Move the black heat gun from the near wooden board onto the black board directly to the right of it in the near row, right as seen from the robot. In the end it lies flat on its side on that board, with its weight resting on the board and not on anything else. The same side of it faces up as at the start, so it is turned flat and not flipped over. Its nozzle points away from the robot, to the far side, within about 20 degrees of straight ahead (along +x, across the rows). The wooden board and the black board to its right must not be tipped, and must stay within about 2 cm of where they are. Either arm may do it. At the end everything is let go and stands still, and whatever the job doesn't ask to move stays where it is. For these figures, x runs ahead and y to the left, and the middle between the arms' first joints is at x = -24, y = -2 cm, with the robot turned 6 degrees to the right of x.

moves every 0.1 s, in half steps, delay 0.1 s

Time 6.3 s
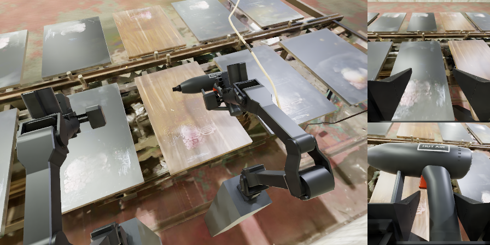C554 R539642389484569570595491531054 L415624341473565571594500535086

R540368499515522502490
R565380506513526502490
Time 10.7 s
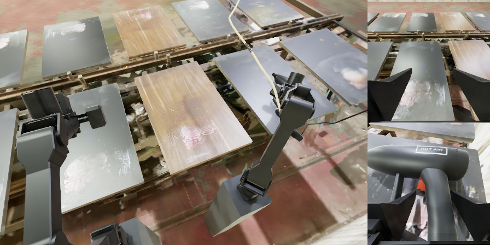C554 R639689418554571545563501422073 L415624341473565571594500535086

R499478499
R493444495
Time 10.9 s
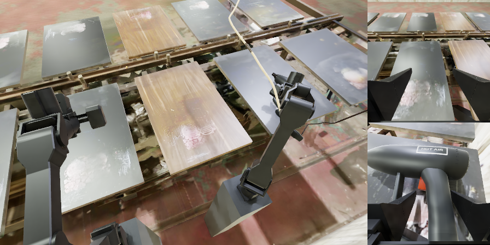C554 R638688418554571545563501422072 L415624341473565571594500535086

R489416491
R481404485
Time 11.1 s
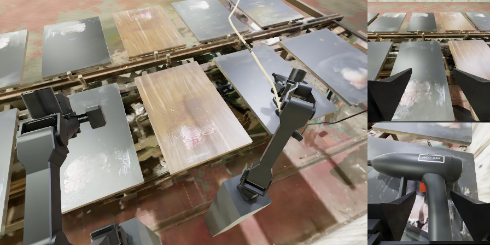C554 R638682417554571544563501422072 L415624341473565571594500535086

R475408482
R480434483
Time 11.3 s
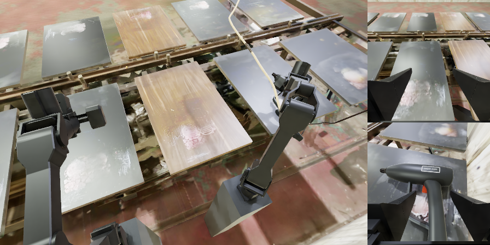C554 R636672416554571545563501422072 L415624341473565571594500535086

R485460489
R493484495
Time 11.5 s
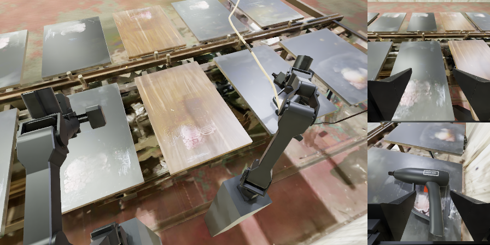C554 R634666414554571545563501422072 L415624341473565571594500535086

R499494499
hold
